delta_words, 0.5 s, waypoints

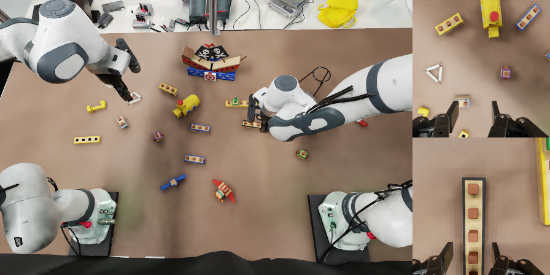R 237 915 366, 1 100 -1, 17 0 99, 55. L -327 652 396, 0 100 0, 54 0 -84, 49. Camera 946, -4 95 32, 100 4 0

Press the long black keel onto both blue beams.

R left 2 down 13 away 1 cw 1 tipleft 1 open 1 L right 0
